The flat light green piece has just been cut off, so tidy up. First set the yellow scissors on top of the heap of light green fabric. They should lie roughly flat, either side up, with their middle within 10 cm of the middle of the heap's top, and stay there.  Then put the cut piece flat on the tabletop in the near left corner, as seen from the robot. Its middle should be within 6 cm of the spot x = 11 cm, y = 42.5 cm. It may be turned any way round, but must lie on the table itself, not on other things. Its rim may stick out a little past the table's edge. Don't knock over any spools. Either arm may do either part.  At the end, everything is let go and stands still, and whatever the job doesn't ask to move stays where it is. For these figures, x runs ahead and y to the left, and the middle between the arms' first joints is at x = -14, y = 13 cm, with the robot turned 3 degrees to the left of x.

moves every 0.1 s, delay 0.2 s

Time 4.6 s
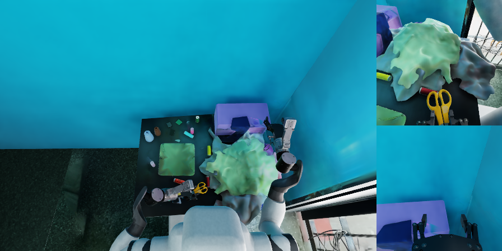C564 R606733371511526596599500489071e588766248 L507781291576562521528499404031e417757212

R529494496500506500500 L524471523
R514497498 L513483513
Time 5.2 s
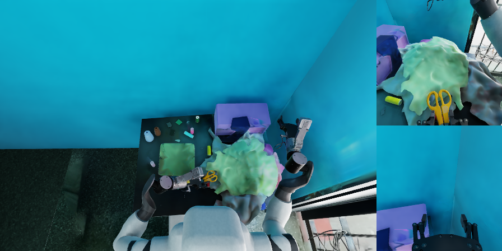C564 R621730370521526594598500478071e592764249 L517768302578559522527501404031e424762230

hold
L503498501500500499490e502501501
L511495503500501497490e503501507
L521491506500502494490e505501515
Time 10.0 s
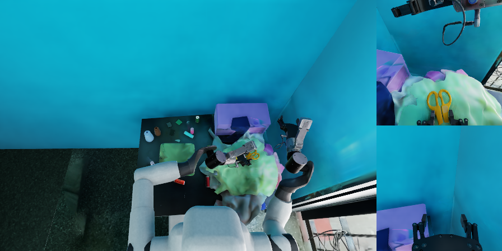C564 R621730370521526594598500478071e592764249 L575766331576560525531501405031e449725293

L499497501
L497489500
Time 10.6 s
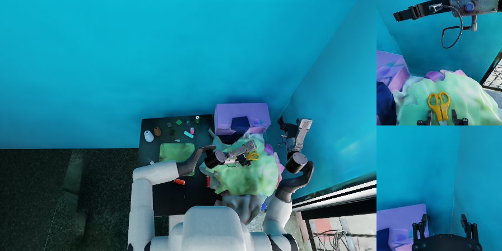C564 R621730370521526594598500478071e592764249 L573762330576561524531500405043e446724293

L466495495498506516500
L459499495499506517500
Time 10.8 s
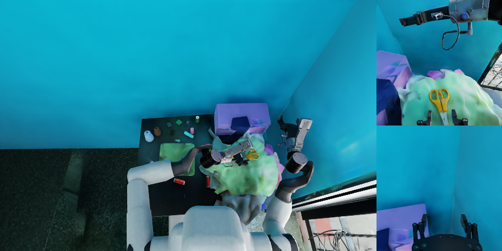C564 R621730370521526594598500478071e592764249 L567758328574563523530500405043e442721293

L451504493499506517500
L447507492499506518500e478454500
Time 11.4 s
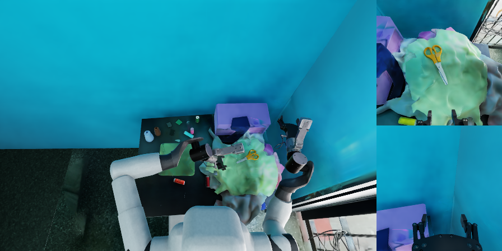C564 R621730370521526594598500478071e592764249 L538762322547588509515502401043e431699293

L448507493499506518500e499451491
L457509494499506518500e511450494
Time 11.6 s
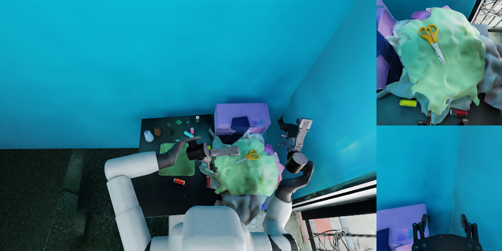C564 R621730370521526594598500478071e592764249 L527764320535593506510502401043e429691292

L463510498499507519500
L467523497499505514500
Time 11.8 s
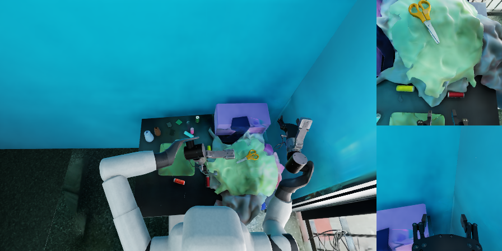C564 R621730370521526594598500478071e592764249 L516766318523597502505501400043e430683291

L467533496500502509500
L475541493500501506500e504502502
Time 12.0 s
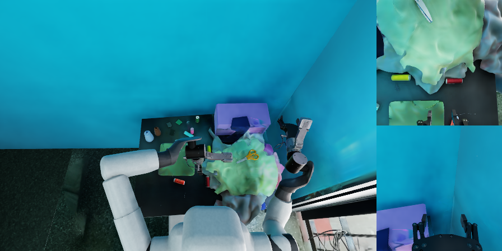C564 R621730370521526594598500478071e592764249 L509769317511599500501500400043e432677290

L485543494500500504500e510505505
L490537496500501504500
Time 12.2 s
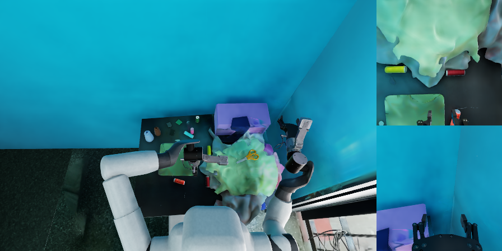C564 R621730370521526594598500478071e592764249 L503777316506600500500500400043e433677291

L495532496
L499524498500500502500
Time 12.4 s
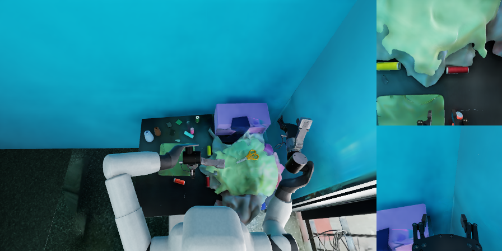C564 R621730370521526594598500478071e592764249 L500785315503600501500501400043e435679292

L499519498e512504504
L500512498e511499503
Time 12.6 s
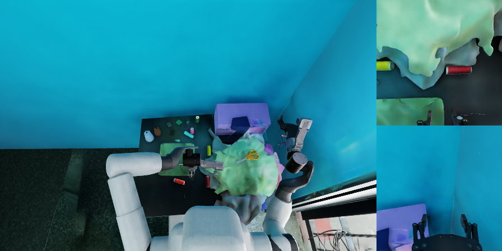C564 R621730370521526594598500478071e592764249 L499791315501600501500501400043e436682293

L499507501
L501502502
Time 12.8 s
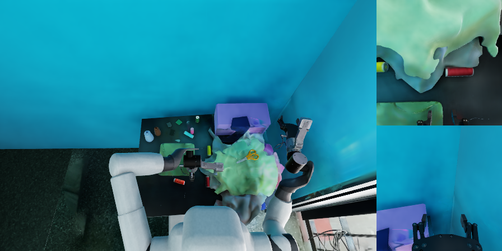C564 R621730370521526594598500478071e592764249 L499795314501600500500500400043e438683294

hold
hold
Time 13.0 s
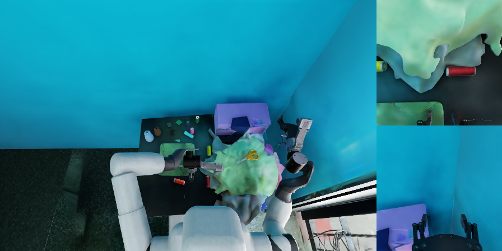C564 R621730370521526594598500478071e592764249 L498796314500600501500501400043e438683294

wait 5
L501503500
L502505499
L502506499
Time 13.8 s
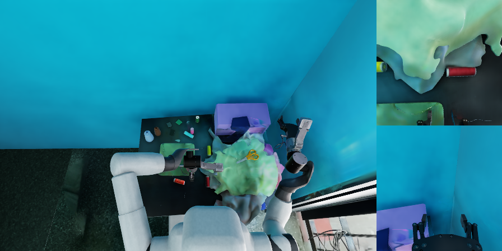C564 R621730370521526594598500478071e592764249 L499796314500600501500501400043e439683294

L501507499
L500507500
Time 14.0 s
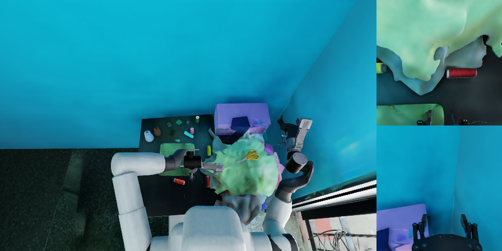C564 R621730370521526594598500478071e592764249 L499797314500600501500501400043e439684294

L499507500
L499507500
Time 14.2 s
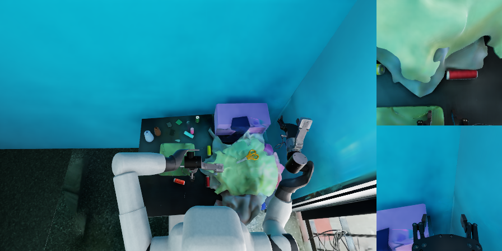C564 R621730370521526594598500478071e592764249 L499799314501600500500500400043e439685295

L499507500
L500507500
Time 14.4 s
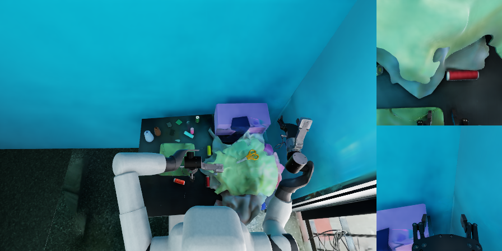C564 R621730370521526594598500478071e592764249 L499800314501600500500500400043e440685295

L500507501
L500500500
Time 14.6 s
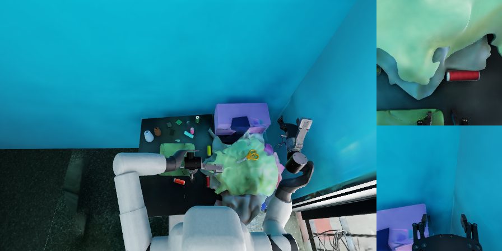C564 R621730370521526594598500478071e592764249 L499801314501600500500500400043e440686295

L500500500
L500500500
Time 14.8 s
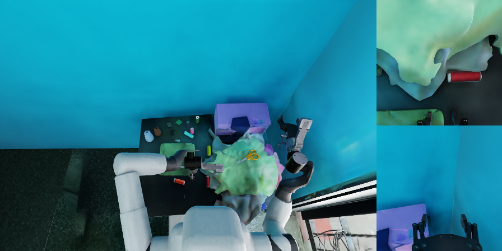C564 R621730370521526594598500478071e592764249 L500801315501600501500501400043e440686295

L499499500
L499498499
L499498499
hold
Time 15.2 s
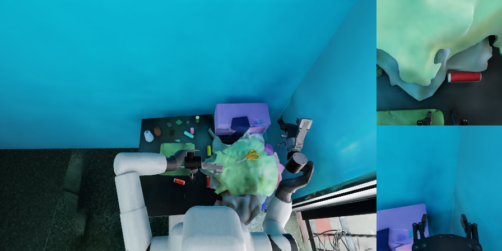C564 R621730370521526594598500478071e592764249 L500801314501600500500500400043e440686295

L498499501500499500460
L498499501500499500460
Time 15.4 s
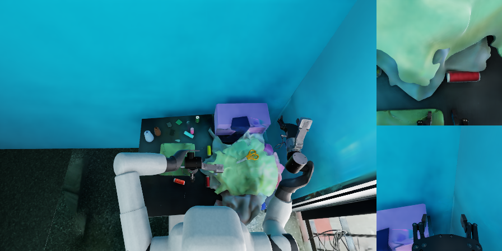C564 R621730370521526594598500478071e592764249 L500801314501600500499500400043e440686295

L499500501500500500471
L500500500500500500490
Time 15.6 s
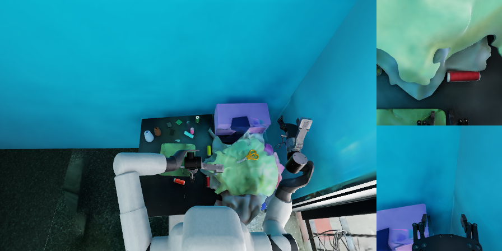C564 R621730370521526594598500478071e592764249 L499801314501600500500500400020e440686295

L500500500500500500492
L500500500500500500492
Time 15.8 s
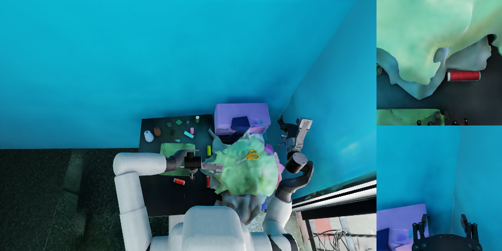C564 R621730370521526594598500478071e592764249 L499801314501600500500500400009e440686295

L500500500500500500492
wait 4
L500493502500500497492
L500487504500500495492
L499476507500500491493
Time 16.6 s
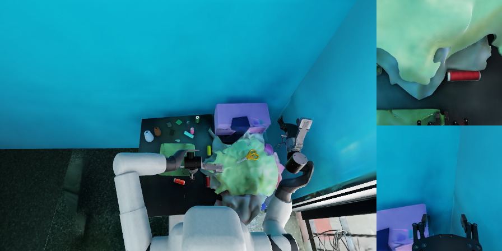C564 R621730370521526594598500478071e592764249 L499800314501600500500500400009e439686295

L499468508500500488493
L496458512501500486493
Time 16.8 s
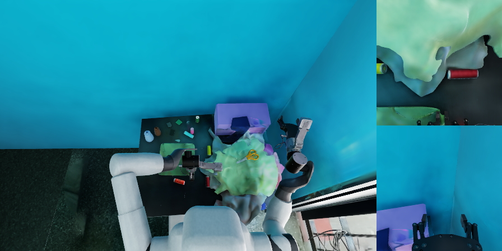C564 R621730370521526594598500478071e592764249 L499797315506600500500500400009e436684293

L495453511500500484493
L494456511500499483493
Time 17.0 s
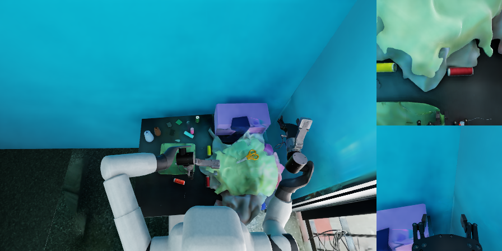C564 R621730370521526594598500478071e592764249 L499790316516599500499500400009e429680290

L493461509501499483493e459500473
L491461507500499483493e460504471
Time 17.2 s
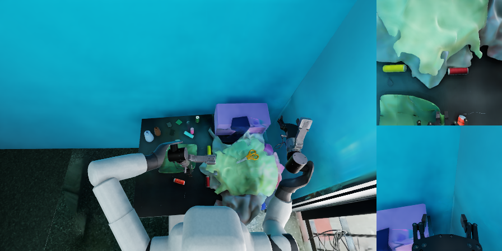C564 R621730370521526594598500478071e592764249 L498780318527596499499499400009e421677285

L491458506500499483493
L488459507501500483493
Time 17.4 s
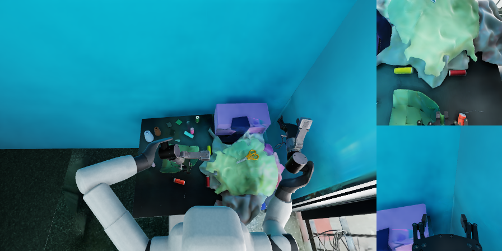C564 R621730370521526594598500478071e592764249 L497772320539592499499500400008e413676279

L487461505500500483493
L481462504500499486493
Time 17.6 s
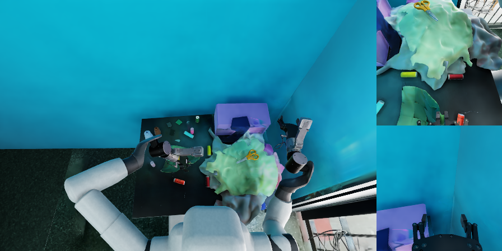C564 R621730370521526594598500478071e592764249 L495764321550586499499500400008e406677273

L477461503500499489493
L474464501501499494493
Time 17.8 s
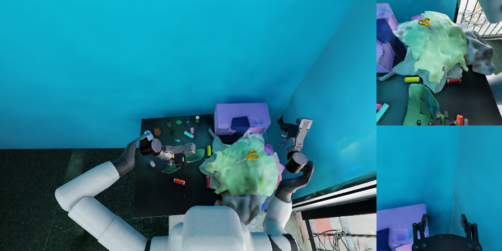C564 R621730370521526594598500478071e592764249 L492756321560580499499499400008e401678267

L473469500501499497493
L476476498
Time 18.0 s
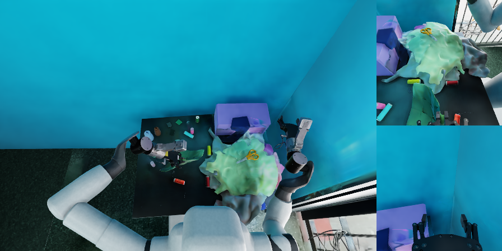C564 R621730370521526594598500478071e592764249 L487748321565576499499499400008e397679261

L479481499501499498493
L484486499
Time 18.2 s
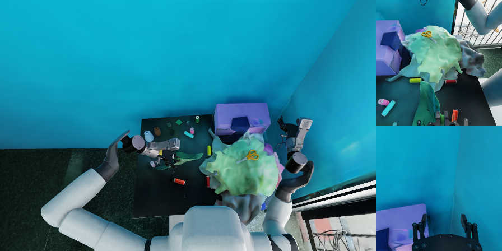C564 R621730370521526594598500478071e592764249 L482742320567575499499500400008e394679256

L487490500
L491493499
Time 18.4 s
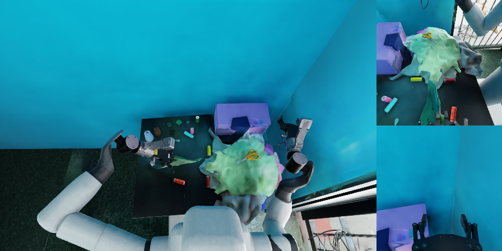C564 R621730370521526594598500478071e592764249 L479739319568574499499500400008e393679253

L493496500500499499493
L496499500
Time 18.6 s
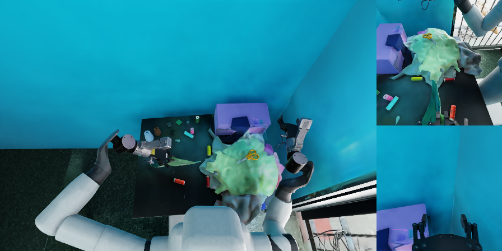C564 R621730370521526594598500478071e592764249 L476737319568573500499500400008e392680251

hold
hold
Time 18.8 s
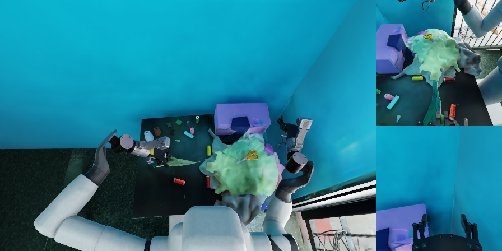C564 R621730370521526594598500478071e592764249 L475736319568573500500500400008e392680250

hold
L493500495
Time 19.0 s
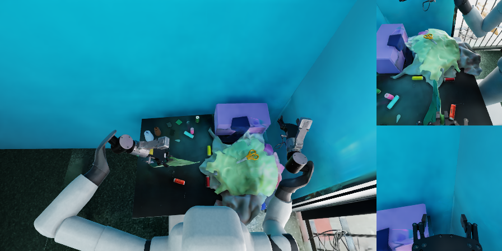C564 R621730370521526594598500478071e592764249 L475736319568573500500500400008e391680250

L487500489500498500493
L479500481500496500493
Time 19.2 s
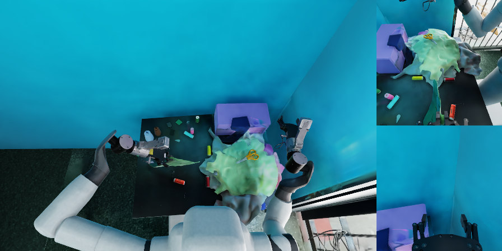C564 R621730370521526594598500478071e592764249 L475736319568573500500500400008e391680249

L472500475500495500493
L464499472500494499493
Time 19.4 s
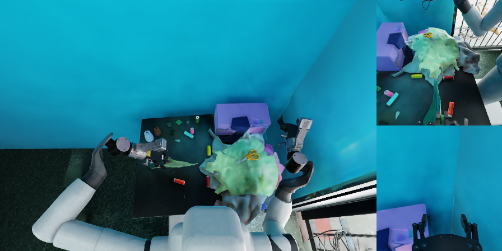C564 R621730370521526594598500478071e592764249 L471736316568573501502500400008e389683244

L459499469501493499493
L456500472501491499493
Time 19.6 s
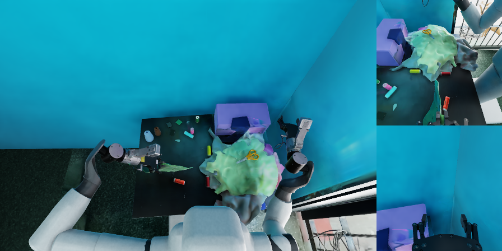C564 R621730370521526594598500478071e592764249 L464737310567574504505500400008e386689235

L455499475502491498493
L457505473502490499493
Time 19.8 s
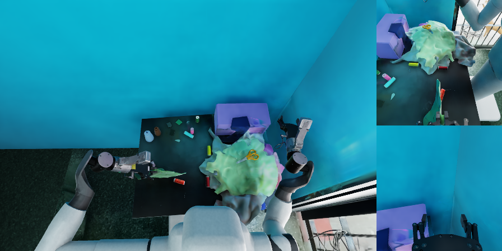C564 R621730370521526594598500478071e592764249 L455737303567574507511500401008e385698225

L451516461499488502493e515483430
L458529459494492507493e513477445
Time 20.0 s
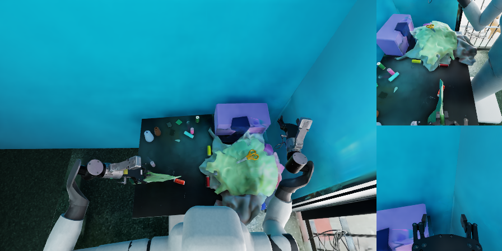C564 R621730370521526594598500478071e592764249 L449736300568572512516502401008e386703215

L474537464490499511493e508475473
L495540473488506511493
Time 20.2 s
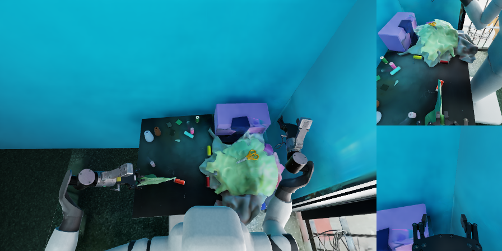C564 R621730370521526594598500478071e592764249 L441740294566573516521502402008e388701206

L504540478488509511493
L508541480488510511493
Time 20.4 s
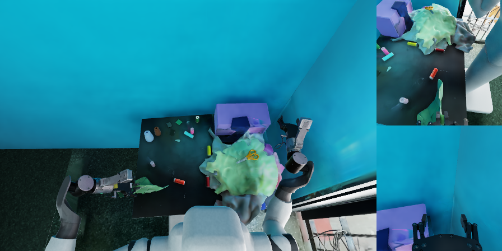C564 R621730370521526594598500478071e592764249 L437748287560579510521497402008e389696202

L510541481488510511493
L512543481490510513493
